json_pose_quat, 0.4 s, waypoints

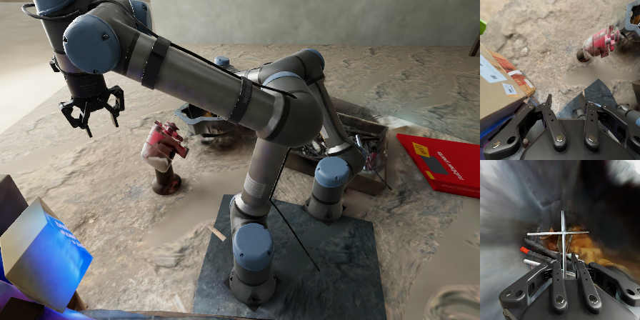R 769 -320 112, 15 13 -98, 94 -32 10, 25. L 372 387 514, 16 -4 -99, -10 -99 2, 61. Camera -307 589 892, 55 -56 -62, -72 -69 -1
{"right": {"position": [0.769, -0.320, 0.112], "rotation": [0.009, -0.807, -0.582, -0.099], "gripper": 0.025}, "left": {"position": [0.372, 0.387, 0.514], "rotation": [0.015, 0.995, -0.048, 0.083], "gripper": 0.061}}

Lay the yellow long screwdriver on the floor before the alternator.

{"right": {"position": [0.728, -0.338, 0.157], "rotation": [0.010, -0.809, -0.579, -0.098], "gripper": 0.024}, "left": {"rotation": [0.016, 0.995, -0.048, 0.083], "gripper": 0.062}}
